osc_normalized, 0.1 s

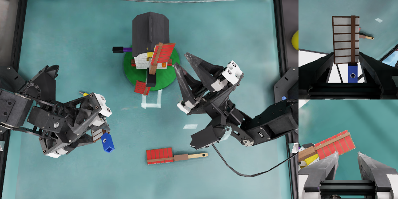R 28 -71 267, 68 70 24, 27 -54 80, 31. L -114 112 207, -7 -43 -90, 55 -77 33, 40. Camera -165 -11 786, 22 2 -98, 1 -100 -2

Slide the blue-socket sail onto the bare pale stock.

[-0.015, 0.007, 0.012, -0.032, -0.069, -0.020, 0.05, -0.013, -0.017, 0.063, -0.051, -0.009, -0.037, 1.00]
